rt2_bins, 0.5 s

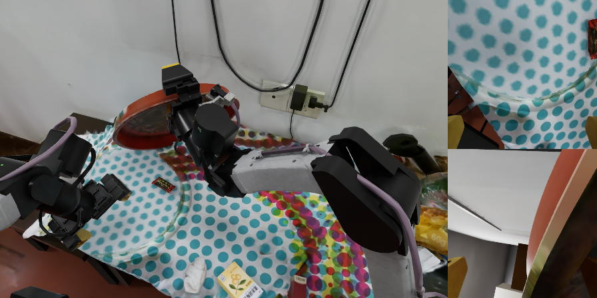R 410 113 303, 86 46 23, 21 10 -97, 90. L 203 250 123, 30 -14 -94, 68 -66 32, 94. Camera -97 -6 674, 66 1 -75, 1 -100 0

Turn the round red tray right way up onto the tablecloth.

0 128 129 128 130 128 129 230 128 128 128 128 128 128 0
